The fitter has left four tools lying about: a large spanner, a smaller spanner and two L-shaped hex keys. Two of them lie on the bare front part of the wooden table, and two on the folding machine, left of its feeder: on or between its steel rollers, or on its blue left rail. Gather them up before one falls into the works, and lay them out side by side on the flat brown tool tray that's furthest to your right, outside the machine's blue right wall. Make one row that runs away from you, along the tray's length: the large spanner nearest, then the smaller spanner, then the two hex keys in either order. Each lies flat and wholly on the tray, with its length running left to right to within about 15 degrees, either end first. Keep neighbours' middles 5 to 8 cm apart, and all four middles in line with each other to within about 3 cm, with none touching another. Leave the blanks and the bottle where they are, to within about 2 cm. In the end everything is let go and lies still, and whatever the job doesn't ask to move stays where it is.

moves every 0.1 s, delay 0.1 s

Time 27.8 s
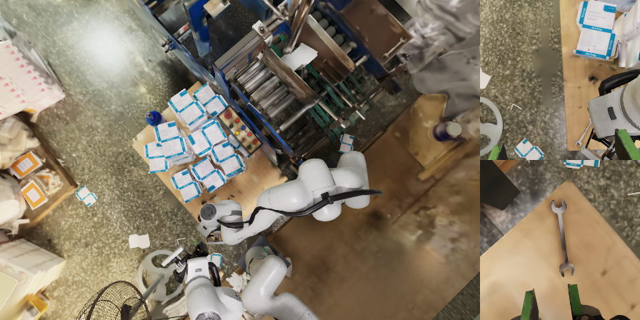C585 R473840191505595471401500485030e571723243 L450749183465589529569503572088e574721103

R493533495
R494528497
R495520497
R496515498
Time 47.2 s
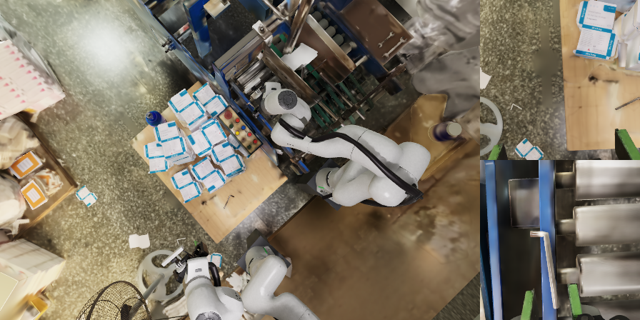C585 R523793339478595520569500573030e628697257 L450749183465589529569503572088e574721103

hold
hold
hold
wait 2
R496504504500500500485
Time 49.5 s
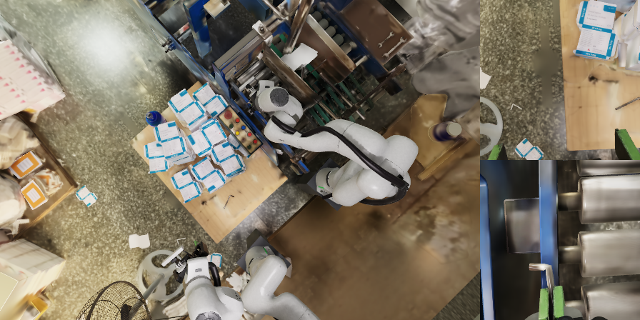C585 R518799344479596521569500573005e620698262 L450749183465589529569503572088e574721103

R504476496
R505474494
R505477495
R505481495
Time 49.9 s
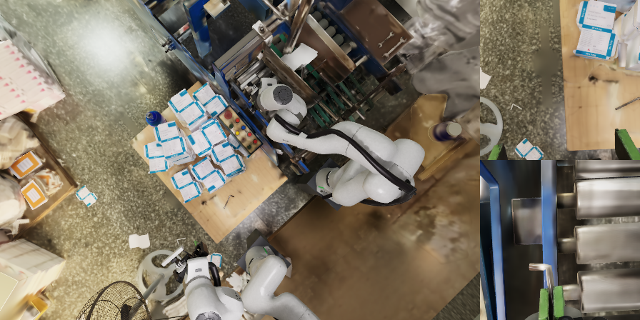C585 R519790342479595521569500573005e624697259 L450749183465589529569503572088e574721103

R503492497
R501498499
hold
hold
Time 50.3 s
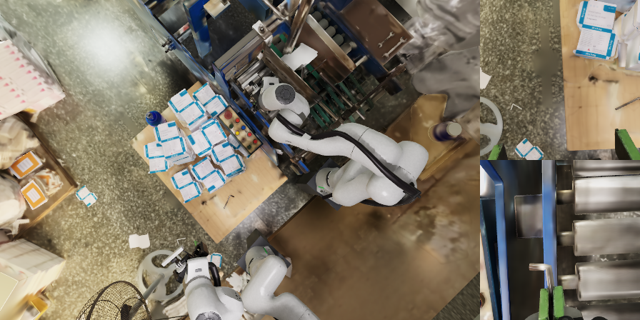C585 R520786341479596520569500573005e627697257 L450749183465589529569503572088e574721103

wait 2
R501491500
R503482500
R507470499
R509464498
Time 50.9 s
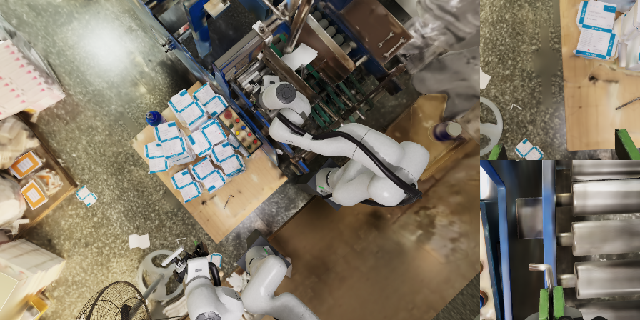C585 R521781341479595521569500572005e628697256 L450749183465589529569503572088e574721103

R511456499499501500495
R512451500499503500495
R519445504499506500495
R524444506499508500495
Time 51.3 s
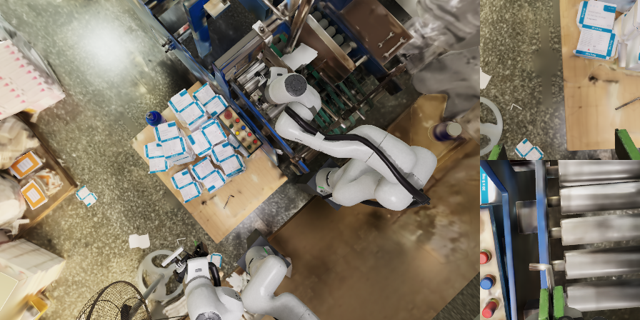C585 R525762342479595521572500570005e633697253 L450749183465589529569503572088e574721103

R533448513499509500495
R538453518499510500495
R544463525499511500495
R547468527499511501495
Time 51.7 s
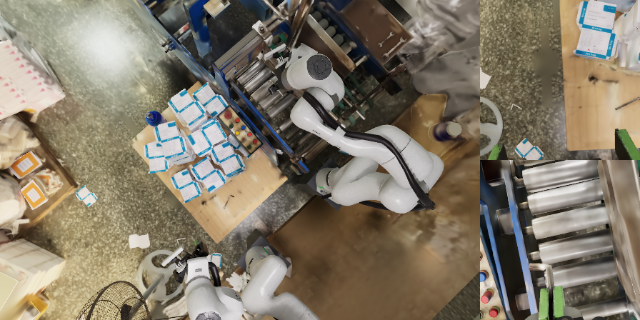C585 R539741349481595524581501559005e638697250 L450749183465589529569503572088e574721103

R550477529499512501495
R552481531499513501495
R552487532499513501495
R551490533499513501495
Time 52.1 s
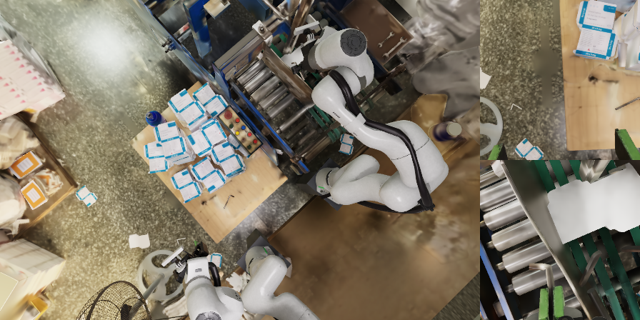C585 R561731362484595526591504542005e640697250 L450749183465589529569503572088e574721103

R551494535499514501495
R551496536499515501495
R551499536499515501495
R551501535499515501495
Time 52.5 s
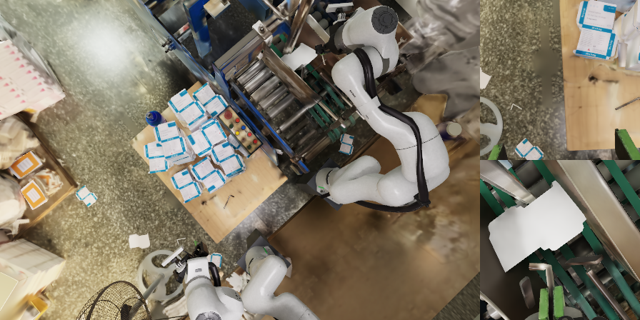C585 R583729378489595528598506521005e639697253 L450749183465589529569503572088e574721103

R551503535500515501495
R551505536500515501495
R551507536500515502495
R549509536500515502495
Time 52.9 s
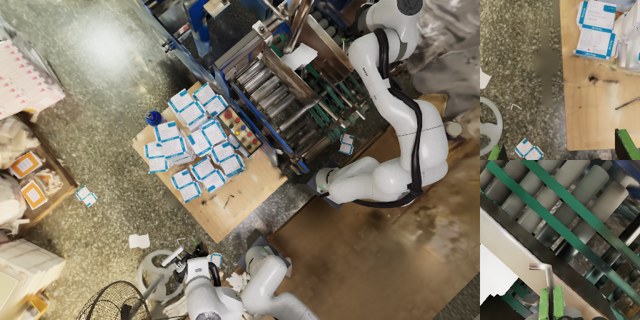C585 R605731393494595530600507497005e636697259 L450749183465589529569503572088e574721103

R549512536500515502495
R549515535500515502495
R548518534500514502495
R548521533500514502495
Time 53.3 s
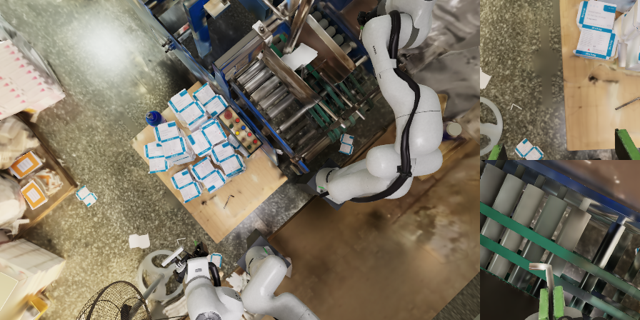C585 R627737408499595531596509474005e632698269 L450749183465589529569503572088e574721103

R546526533501514502495
R545529533501514502495
R542534530501513502495
R541536528501513502495
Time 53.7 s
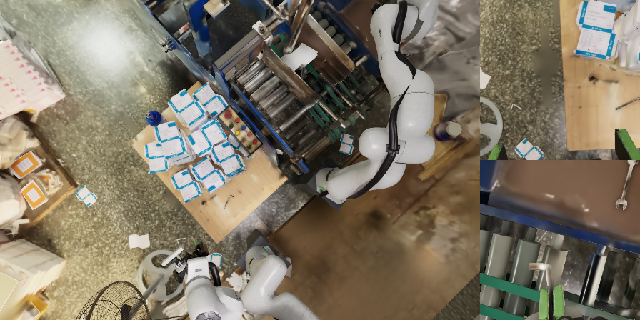C585 R647749421504595531588511454005e629702282 L450749183465589529569503572088e574721103

R538541526501512501495
R537544525501511501495
R533544524501510501495
R533542523501510502495
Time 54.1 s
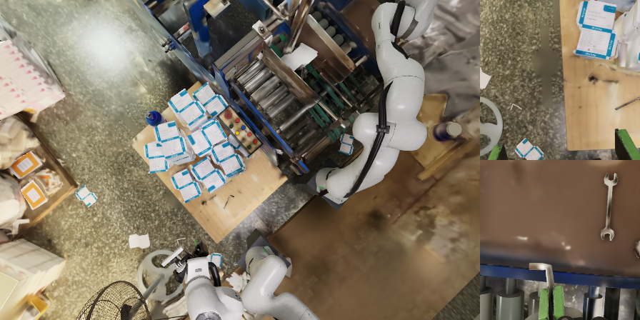C585 R664767432509595531578513439005e628708295 L450749183465589529569503572088e574721103

R528538521501508501495
R526537520501507501495
R521534518501506501495
R520532517501505501495
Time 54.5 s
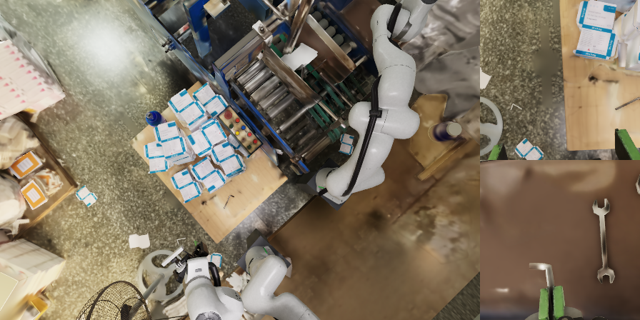C585 R676784440512595530570514430005e628717306 L450749183465589529569503572088e574721103

R515528515
R511527513500501501495
R507523511
R505521509
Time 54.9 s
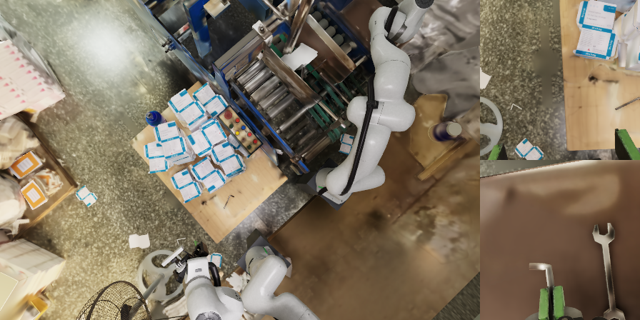C585 R682797445513595530567514427005e630724314 L450749183465589529569503572088e574721103

R502517507
R501514505
R500508504
R500505503
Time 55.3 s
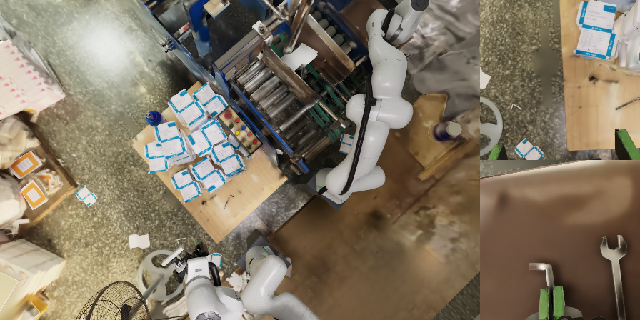C585 R683804447513595530567514427005e631728317 L450749183465589529569503572088e574721103

R500502502501500501524
R500501502501500501524
R500500501501500500522
R499500501500500500514
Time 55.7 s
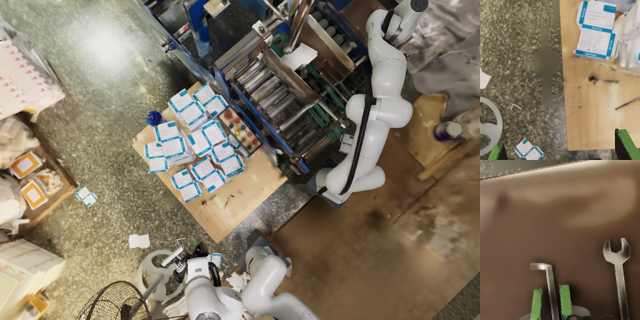C585 R684805448512595530566515427020e632729318 L450749183465589529569503572088e574721103

R499500500500500500505
hold
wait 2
R499493499
R498486498
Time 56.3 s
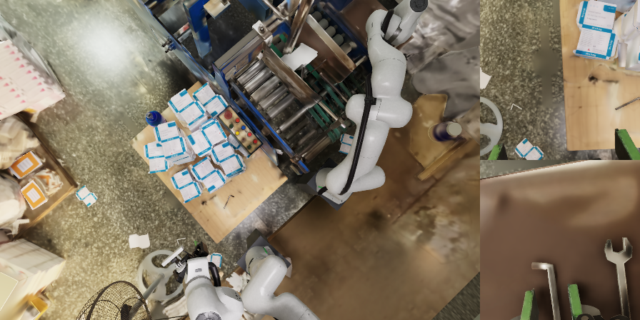C585 R683805448513594530566515427030e631728317 L450749183465589529569503572088e574721103

R493475494
R491470491
R484464485
R480462481
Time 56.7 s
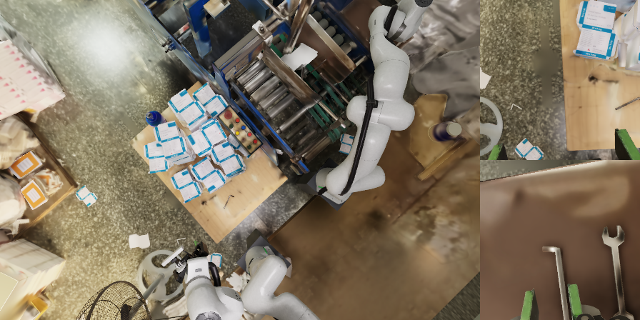C585 R680794446512594531567515427030e630724313 L450749183465589529569503572088e574721103

R473456476499499500500
R470452473
R468451470499499499500
R467452470499498499500
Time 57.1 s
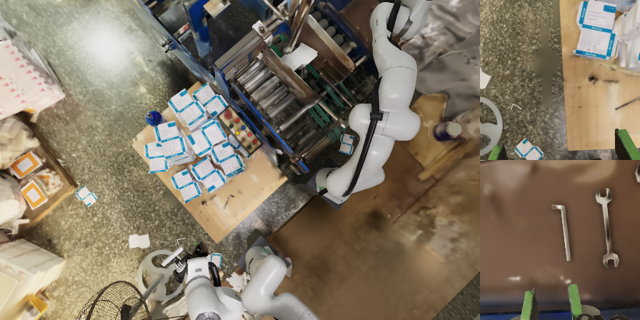C585 R669774437512595530568515428030e628713301 L450749183465589529569503572088e574721103

R465455470
R466455470499499499500
R464457467
R461459466499498499500
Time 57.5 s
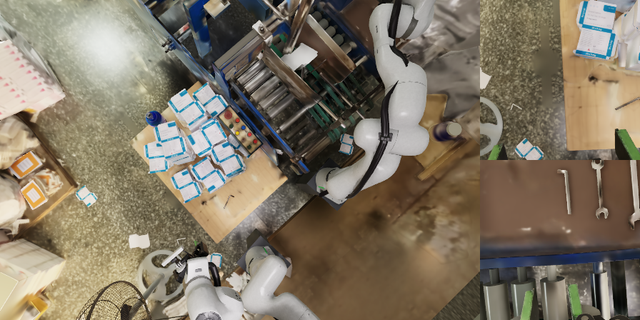C585 R654754424512595530569514429030e628704286 L450749183465589529569503572088e574721103

R459465464
R457468463499498499500
R455474461
R454477460499499499500
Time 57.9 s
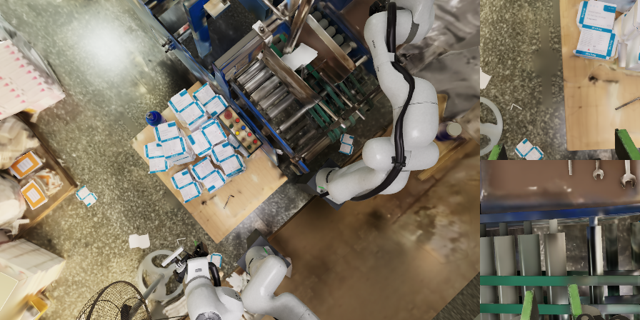C585 R637739409511595530572513432030e632699272 L450749183465589529569503572088e574721103

R454482459500498499500
R453485459500498499500
R452490458500498499500
R451492457499498498500
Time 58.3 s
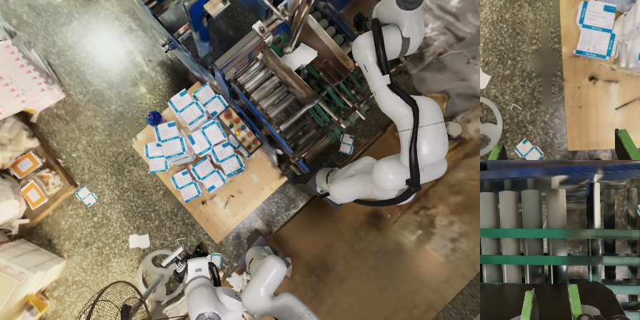C585 R617731392511595529574512434030e637697260 L450749183465589529569503572088e574721103

R451496458499498498500
R452498457499498499500
R453502457500498499500
R453504456500498499500
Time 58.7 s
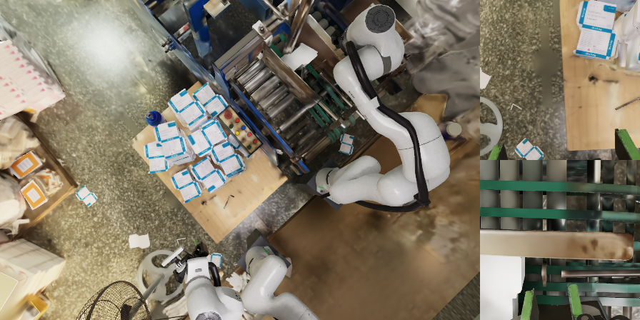C585 R596729374511595528576510436030e639697252 L450749183465589529569503572088e574721103

R452507455500498499500
R454508456500498499500
R455511455500498499500
R455513454499498499500
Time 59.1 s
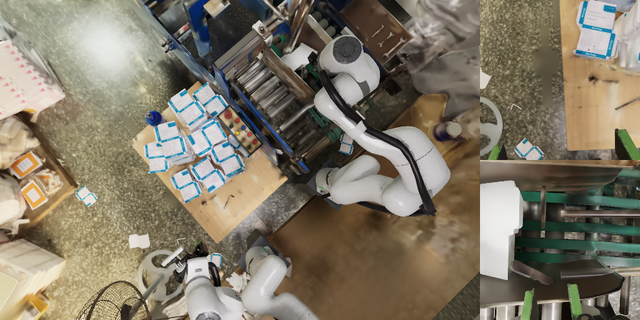C585 R576732355512595529579509439030e641697246 L450749183465589529569503572088e574721103

R456516454499498499500
R458517454499497500500
R459520453
R460522453500498500500
